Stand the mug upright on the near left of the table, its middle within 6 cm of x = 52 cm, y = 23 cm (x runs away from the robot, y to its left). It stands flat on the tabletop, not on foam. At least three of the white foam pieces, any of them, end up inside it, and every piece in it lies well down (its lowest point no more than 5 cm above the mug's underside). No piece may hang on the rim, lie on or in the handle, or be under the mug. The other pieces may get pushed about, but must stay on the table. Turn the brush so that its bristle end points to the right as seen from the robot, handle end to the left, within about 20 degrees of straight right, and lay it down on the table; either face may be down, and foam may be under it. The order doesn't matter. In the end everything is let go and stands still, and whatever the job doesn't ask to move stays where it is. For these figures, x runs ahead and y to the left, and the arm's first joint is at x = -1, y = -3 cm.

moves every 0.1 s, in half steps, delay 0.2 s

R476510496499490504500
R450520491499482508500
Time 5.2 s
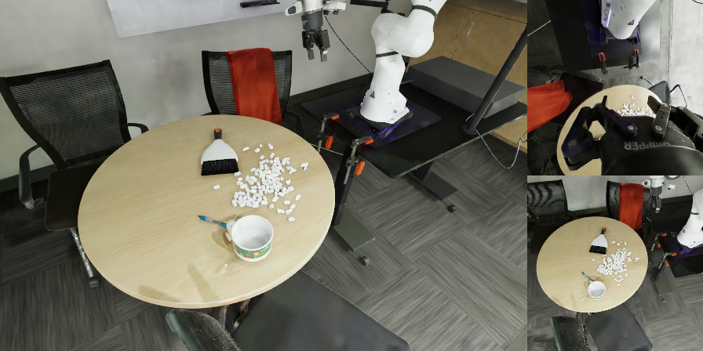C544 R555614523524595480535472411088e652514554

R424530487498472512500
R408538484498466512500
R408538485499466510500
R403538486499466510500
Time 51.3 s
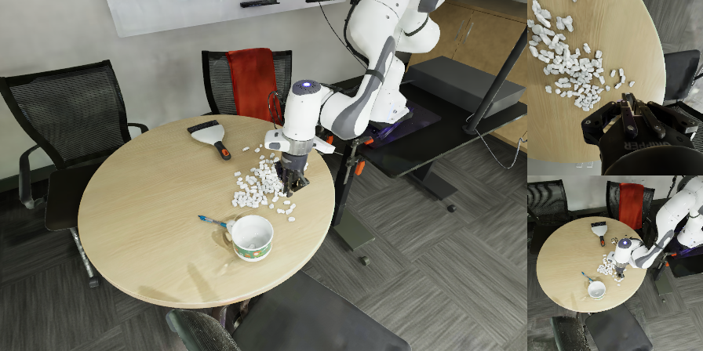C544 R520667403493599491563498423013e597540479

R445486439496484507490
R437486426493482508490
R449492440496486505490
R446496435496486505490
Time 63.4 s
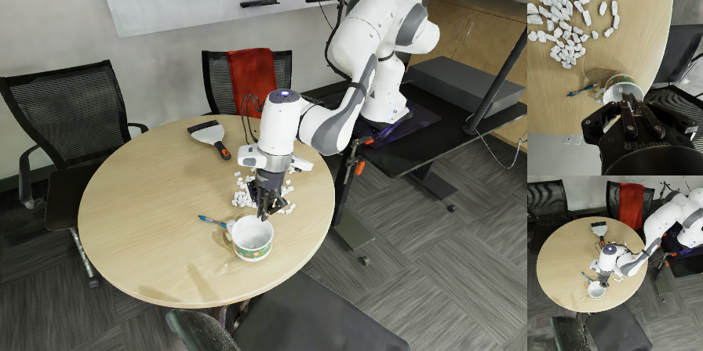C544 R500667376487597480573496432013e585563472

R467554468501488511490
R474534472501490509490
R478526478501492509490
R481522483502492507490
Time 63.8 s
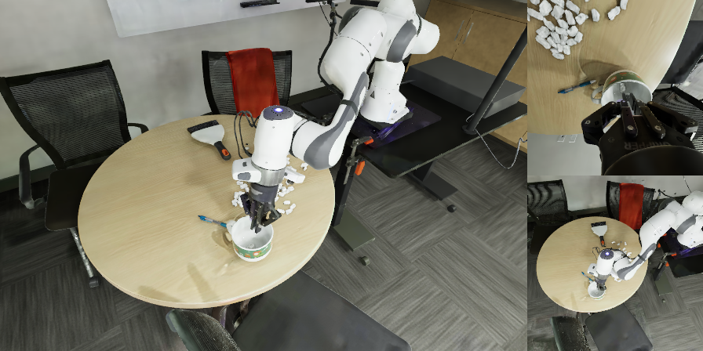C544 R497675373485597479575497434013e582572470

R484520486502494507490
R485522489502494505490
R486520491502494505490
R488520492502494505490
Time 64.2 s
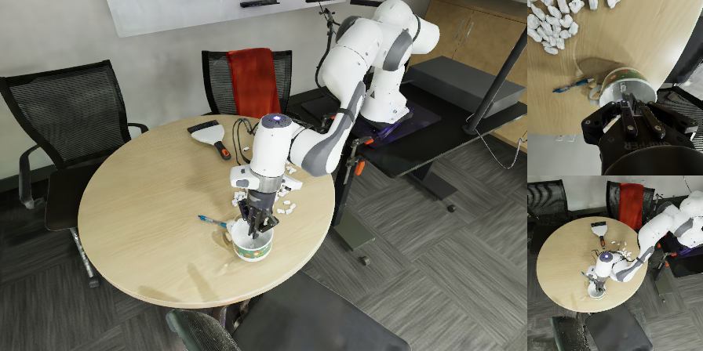C544 R496678371485596478576497435013e581578470

R490520492502494505490
R490516492502494505490
R491510495505494504490
R493504496505494504490
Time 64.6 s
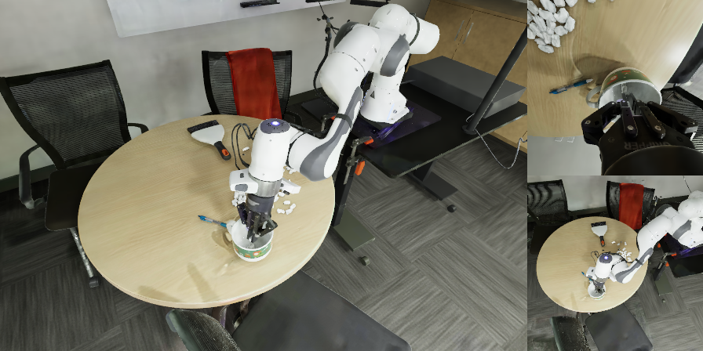C544 R495681370484596478576497435012e581581470

R494500498505494504490
R496500499505494504490
R497500501505496504490
hold
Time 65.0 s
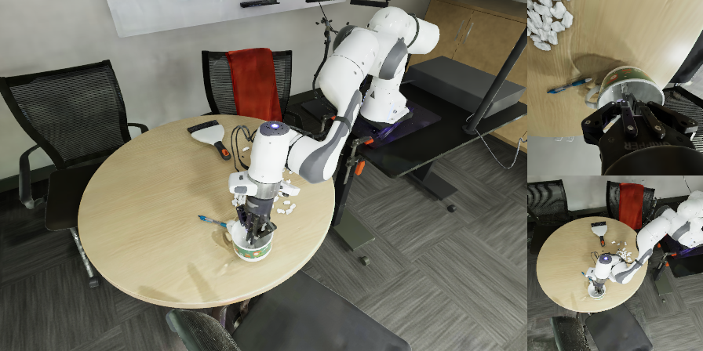C544 R494681370483596478576498436012e580583469

hold
hold
hold
hold
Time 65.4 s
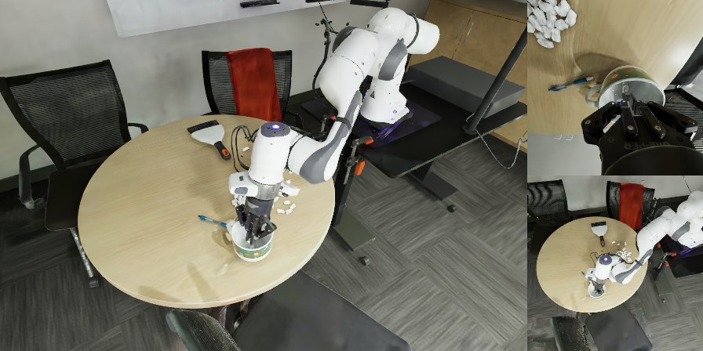C544 R494682370483596479577500437012e580583469

hold
R500500500500500500514
R500498500500500500509
R500498500500500500509
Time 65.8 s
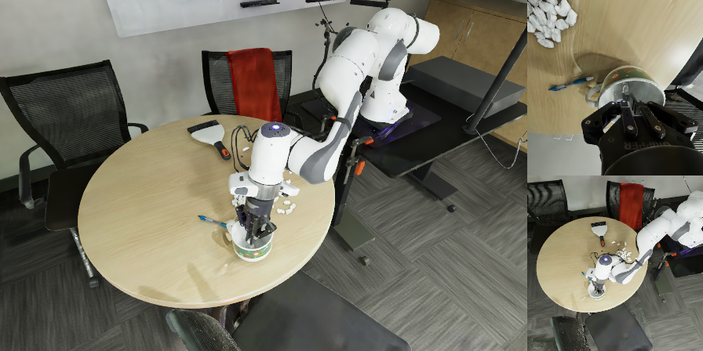C544 R494682370483596479577500437012e580584469

hold
hold
hold
hold
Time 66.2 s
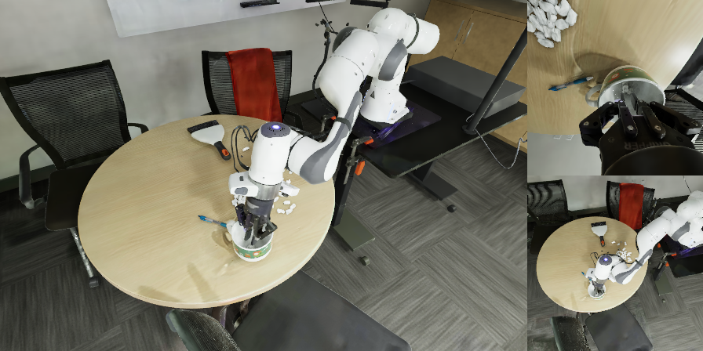C544 R494681370483596479577500437021e580584469

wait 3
R506472506
R511442512
R529406514501498498519
R550380519503496497519
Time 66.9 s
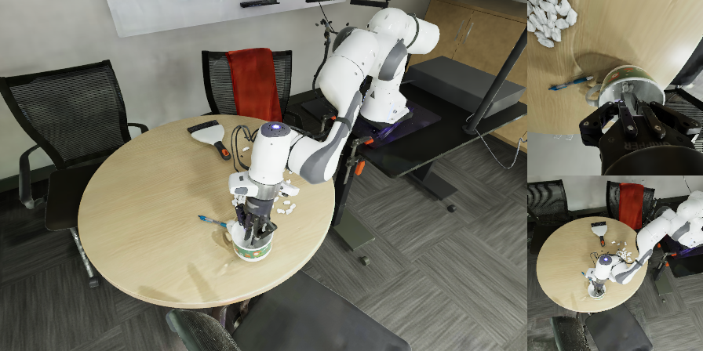C544 R494678369482596478577500437022e581580470

R575414504506490496516
R594456492509486492507
R594498484509484492500
R565534490508488496500
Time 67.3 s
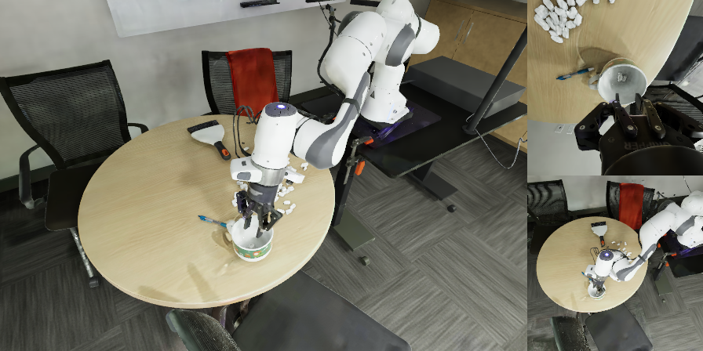C544 R501665366485596479580499440040e584572469

R534548499505492498500
R509550505504496499500
R497546503
R492538497
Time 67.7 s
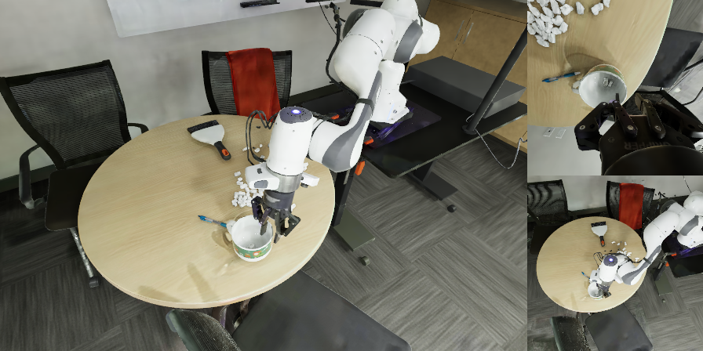C544 R508670365487597481582499442040e586571468

R490530492
R491524490
R491522490
R491522490
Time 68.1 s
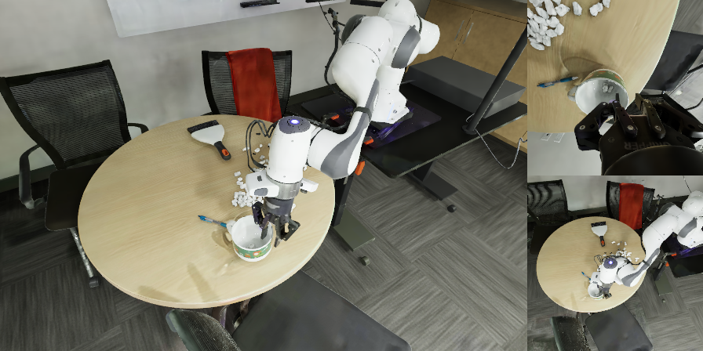C544 R508675365488598482582500442040e585575468

R491522490
R492518493
R494512494
R496506494
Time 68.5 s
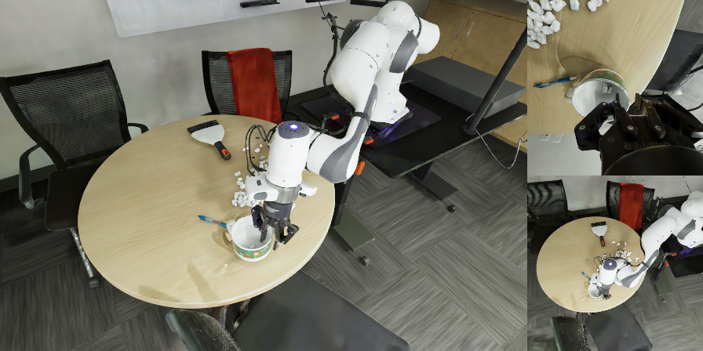C544 R507678364487597482582500443040e585578467

R495502496
R495502496
R497502497
R496504499
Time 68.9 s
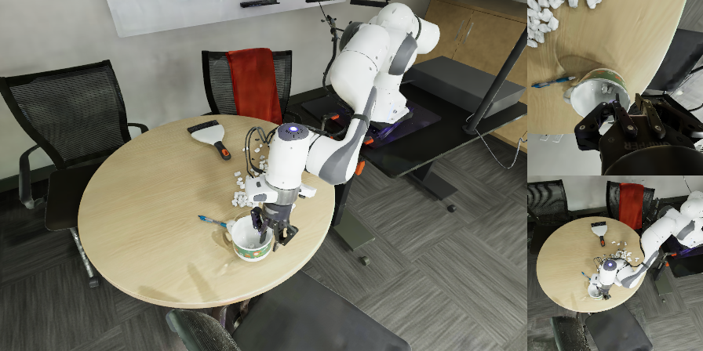C544 R507678364487597481582500443040e585579467

R498504499
hold
hold
hold
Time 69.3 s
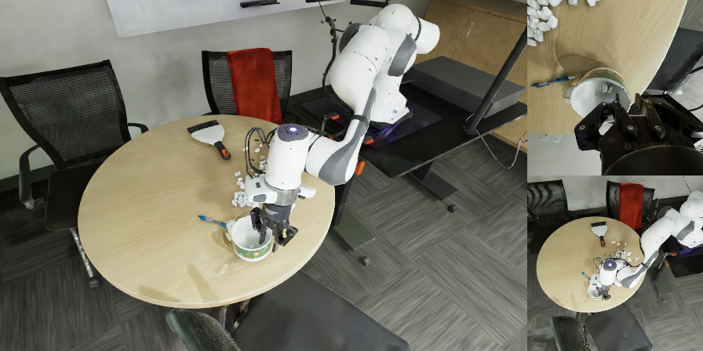C544 R507679364487597481582500443040e585580467

hold
hold
R499500502500498500460
R499500502500498500460
R499500502500498500463
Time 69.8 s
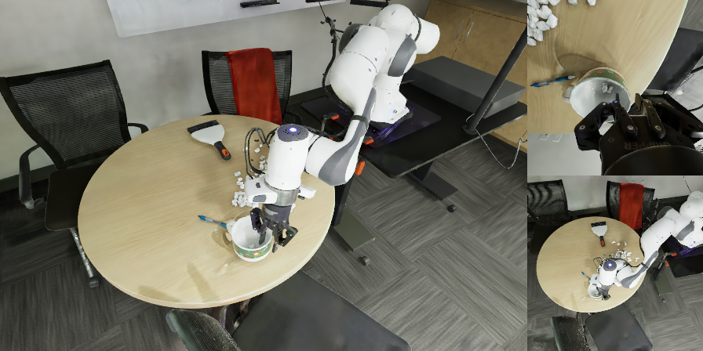C544 R507679363487597481582500443037e584580467

R502500501500500500473
R502500501500500500483
R502500501500500500490
R502500501500500500490
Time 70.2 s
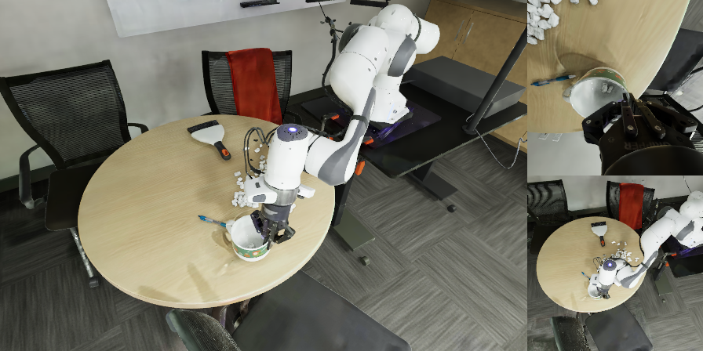C544 R506679364487597481583500444010e585579467

R502500501500500500490
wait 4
R502484501
R502468501
R512444508
R521420518
R545422536500496500490
R562432555
R572448567499494502490
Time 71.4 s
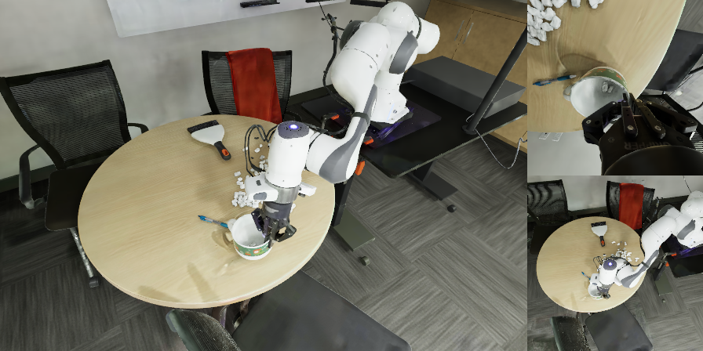C544 R508675364487597481583500444010e586574468

R581460578499494502491
R585466584499492502491
R589466585497492501491
R569464566497494501491
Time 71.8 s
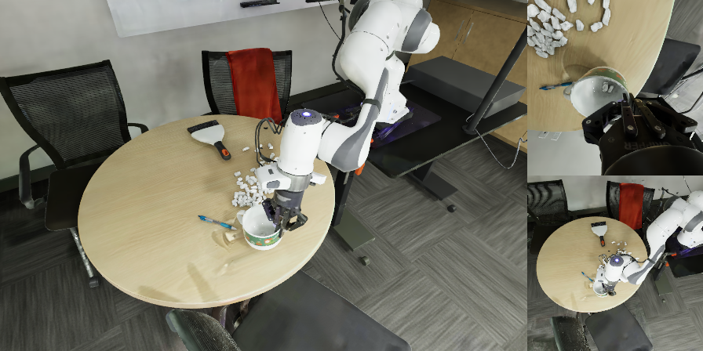C544 R519673373488598482585501447010e590559470

R567460563497494501491
R569460564495494502491
R577460566494492504491
R560462552495494502491
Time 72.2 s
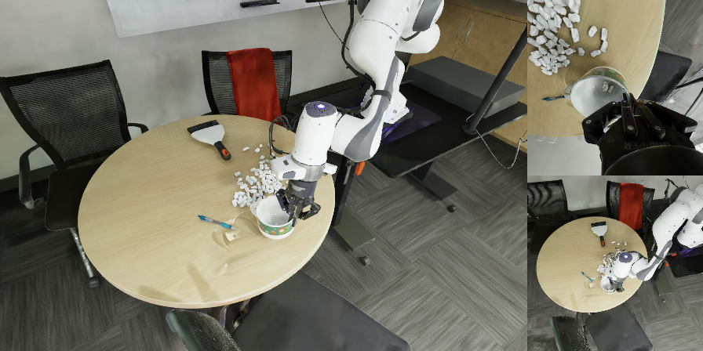C544 R528673382489598483586501449010e595548474

R564460554495494502491
R564460554494494504491
R570460560494492504491
R556460547494494504491
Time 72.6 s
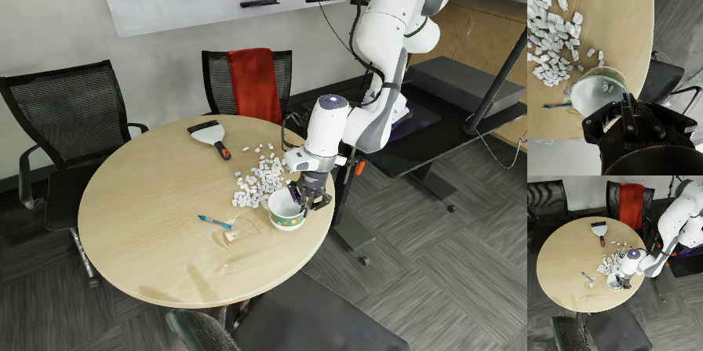C544 R536673390489598483587501451010e598541477

R560460548494494504491
R561458550494492504491
R569460557494492506491
R553460543494492506491
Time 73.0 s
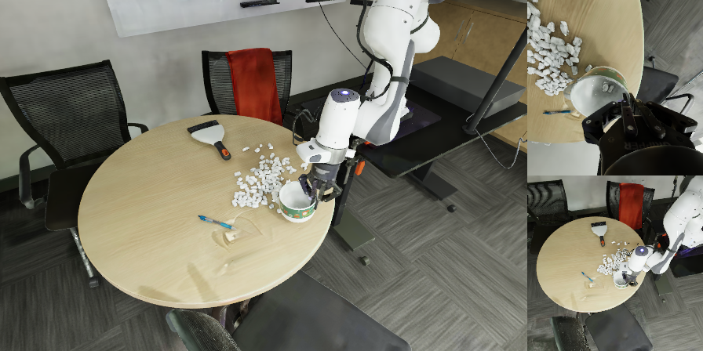C544 R544673397490598483588501453010e601535481

R556460547494492506491
R558460547494492504491
R558462547492492504491
R550476540492494506491
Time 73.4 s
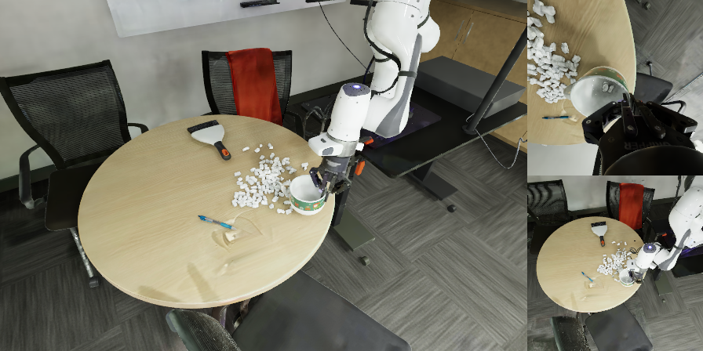C544 R553673405490598483589502455010e605530485

R536486529492494506491
R526494517492496506491
R515492505492496506491
R506492496492496506491
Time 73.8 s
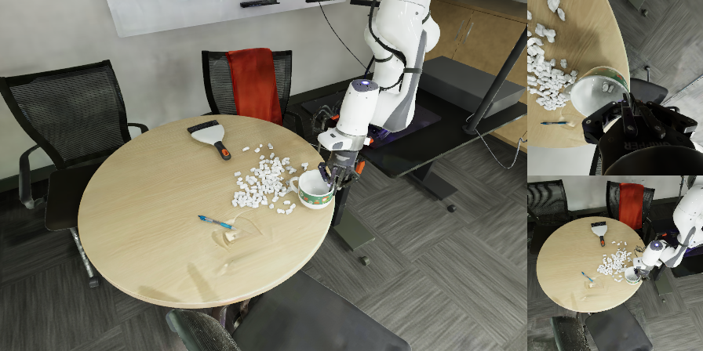C544 R561675412490598483590502457010e607528487

R498492487492498504491
R493494483492498504491
R490498480492498504491
R488498479492498506491
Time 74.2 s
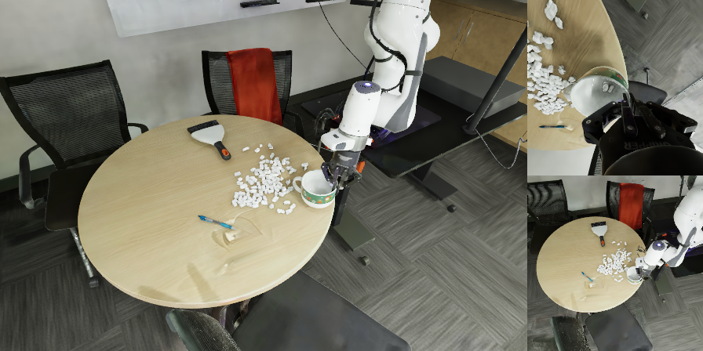C544 R563677414490598483591502458010e607528487

R488496479492498506491
R489500482492498504491
R491502482494498504491
R491506482495498502491
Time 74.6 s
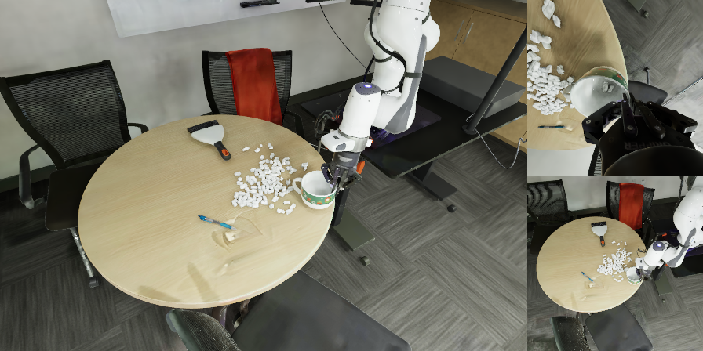C544 R562678414490598482591502458010e606529487

R491506484495498502491
R491506484495498502491
R491506484495498502491
R491506484495498502491
R491506484495498502491
R493504485
R492504487
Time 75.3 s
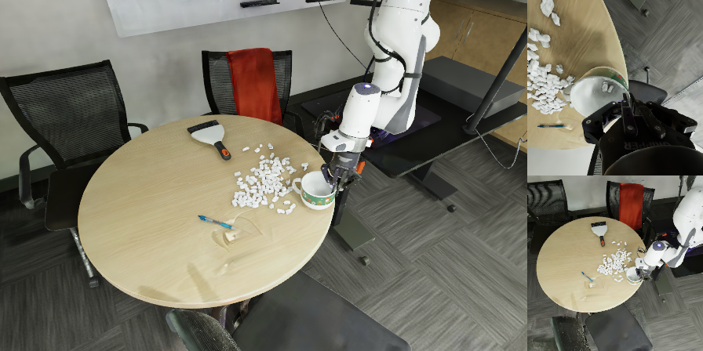C544 R562678413489598481591502458010e606529486

R492504487
R493504489
R494502492
R496502494
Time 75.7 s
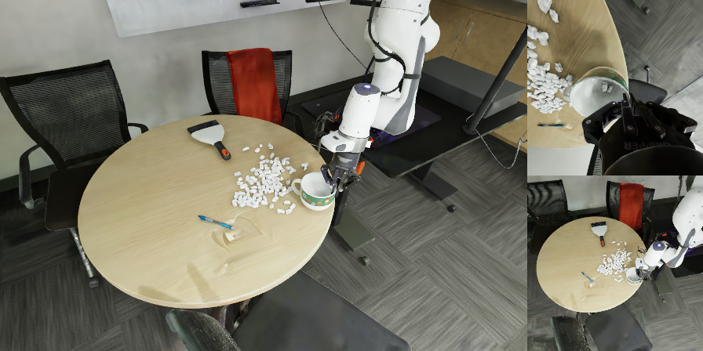C544 R562678412489597480591502458010e605529486

R497502497
R497502497
hold
hold
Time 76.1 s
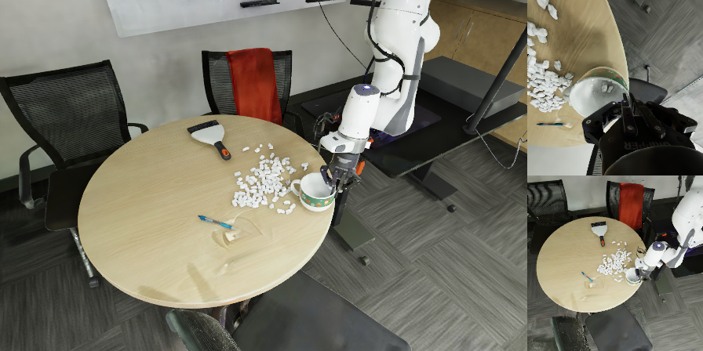C544 R561678412489597479591502459010e605530486

hold
hold
R500502500500500500525
R500502500500500500525
R500502500500500500524
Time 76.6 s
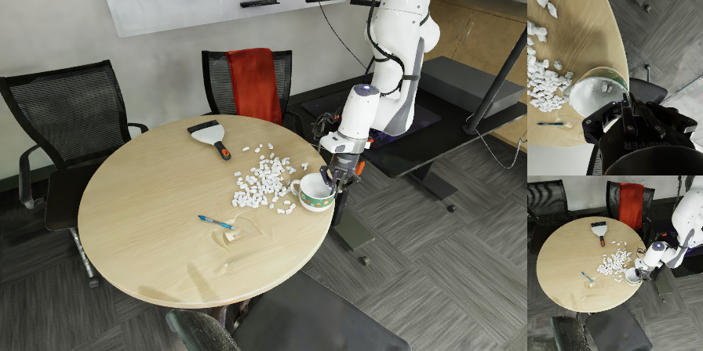C544 R561678412489597479591502459010e605530486

R502498501500500500515
R503492499500500500505
R503490499
R504490501
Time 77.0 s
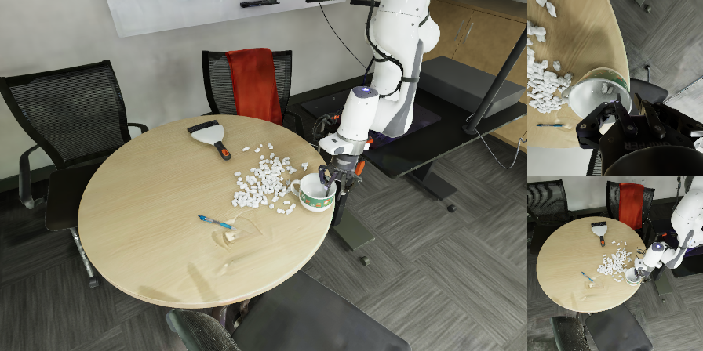C544 R561680412489597480591502459034e604531485

R503492503
R505492504
R505492504
R505492504
R505494504
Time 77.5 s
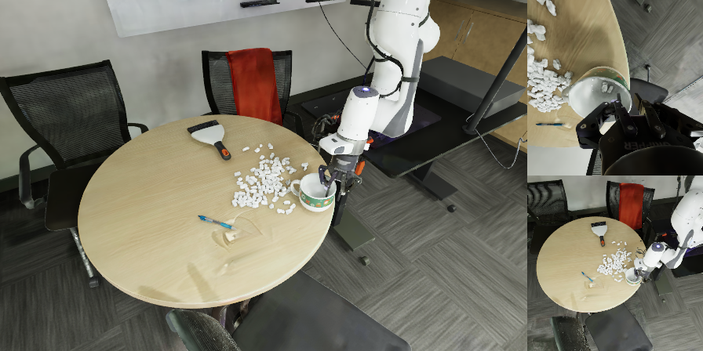C544 R561679411488597479591502459034e604530485

R507476511
R511458517
R513430523
R515406530
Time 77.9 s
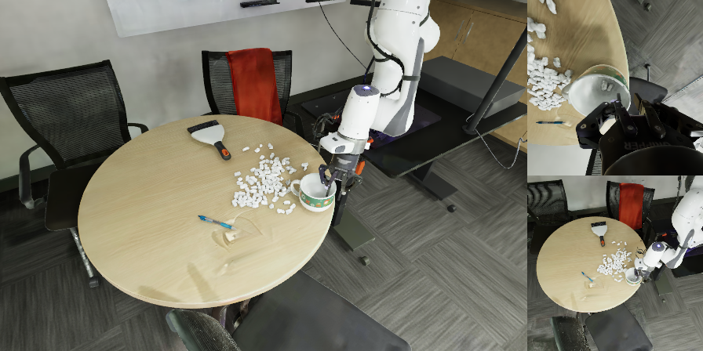C544 R561677411488597479591502459034e606528487

R517390537
R520380541
R517414536
R515448530
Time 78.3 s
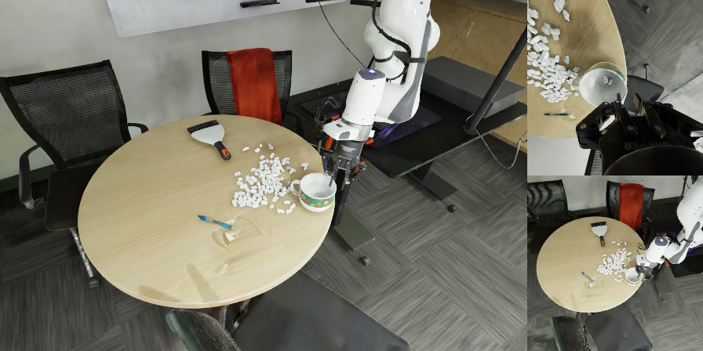C544 R562663413488597479592503460034e610522495

R511482523
R505502516
R502508511
R500506506
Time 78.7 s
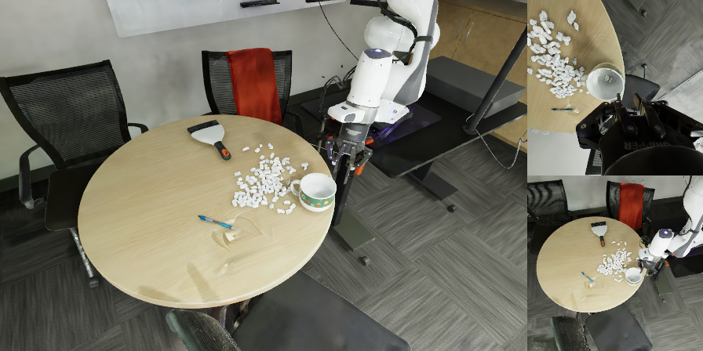C544 R564656416489597479592502460034e613517503

R499504504
hold
hold
hold
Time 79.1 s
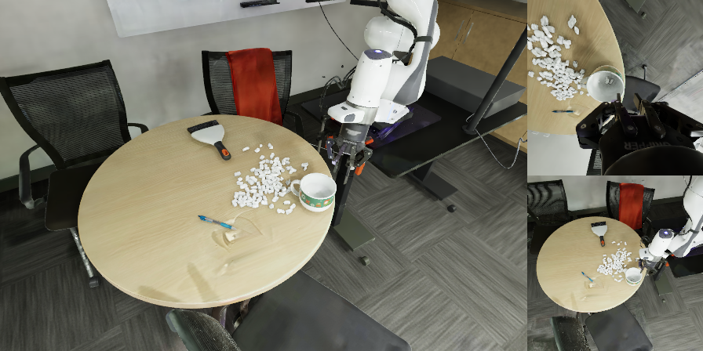C544 R564657417489597480591502459034e614517503

hold
hold
hold
hold
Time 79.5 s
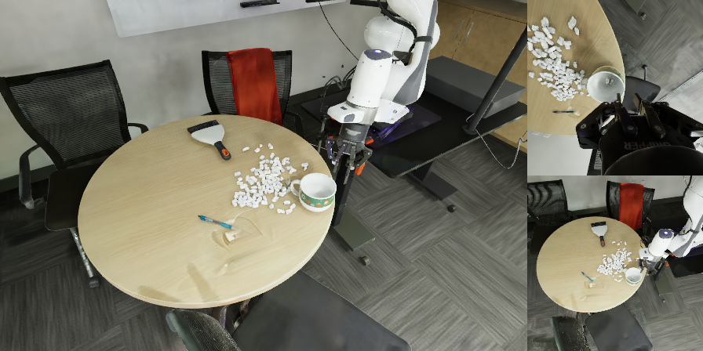C544 R564657417489597480591502459034e614517503

hold
hold
hold
hold
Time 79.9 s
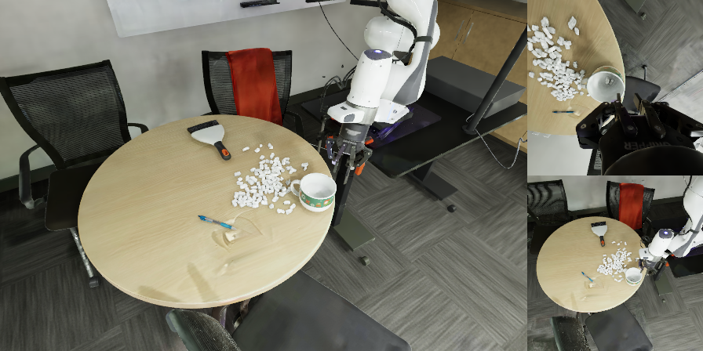C544 R564657417489597480591502459034e614517503

hold
hold
hold
hold
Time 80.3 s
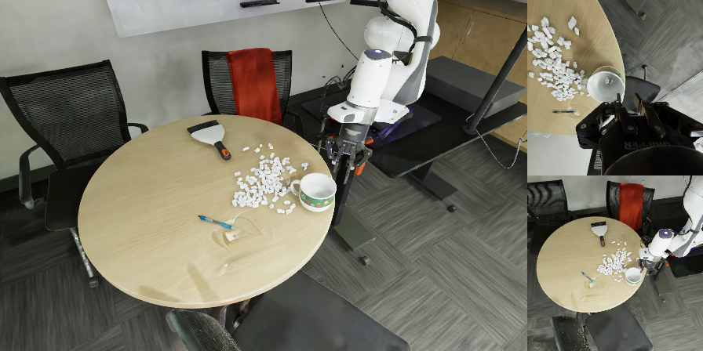C544 R564657417489597480591502459034e614517503

done
